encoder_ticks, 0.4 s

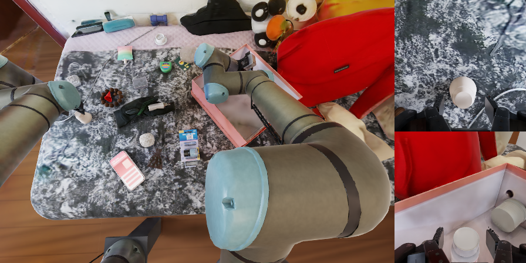R joints 92 -48 86 -126 -145 -86, 687 -306 87, 0 -82 -57, -100 0 1, 61. L joints 99 -65 98 -124 -90 4, 573 483 73, -1 0 -100, -11 99 0, 61. Camera 304 -16 713, 26 -2 -97, -3 -100 2
3097,1506,3024,620,397,1072,61,3180,1310,3167,640,1019,2092,61

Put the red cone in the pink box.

2986,1311,3039,784,559,1110,62,3180,1310,3167,640,1019,2092,60
